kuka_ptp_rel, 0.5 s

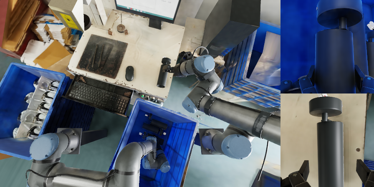R joints -43 -96 -131 -19 91 62, 438 -186 96, 26 31 -91, -22 -90 -37, 77. L joints -183 -171 -79 -37 123 185, -21 -119 -377, 57 20 -80, 81 -31 50, 61. Camera 102 1 868, 24 0 -97, 0 -100 0

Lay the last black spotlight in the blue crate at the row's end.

R: GRIP(77.4)
L: PTP_REL {A1 0.42, A2 -2.13, A3 1.92, A4 0.46, A5 0.12, A6 0.47}
L: GRIP(21.0)
